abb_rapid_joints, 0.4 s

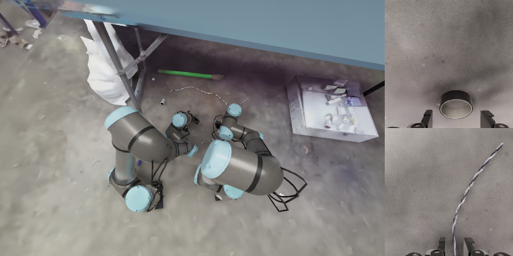R joints 62 -91 139 -137 -90 15, 371 -285 40, -2 2 -100, 68 73 0, 24. L joints 41 -63 128 -190 -84 -8, 509 -99 39, 45 -36 -82, 63 78 0, 59. Camera -12 22 1068, 39 -9 -92, -12 -99 5
T_ROB_R: MoveAbsJ [62.0,-90.6,138.8,-136.7,-89.7,15.2], vmax, fine, tool0;
T_ROB_R: g_MoveTo 24.4;
T_ROB_L: MoveAbsJ [41.0,-63.3,128.1,-189.6,-84.3,-8.1], vmax, fine, tool0;
T_ROB_L: g_MoveTo 59.1;

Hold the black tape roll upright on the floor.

T_ROB_R: MoveAbsJ [62.2,-88.8,140.6,-141.4,-89.9,13.8], vmax, fine, tool0;
T_ROB_R: g_MoveTo 23.9;
T_ROB_L: MoveAbsJ [41.2,-61.2,127.2,-190.6,-84.4,-7.9], vmax, fine, tool0;
T_ROB_L: g_MoveTo 59.6;
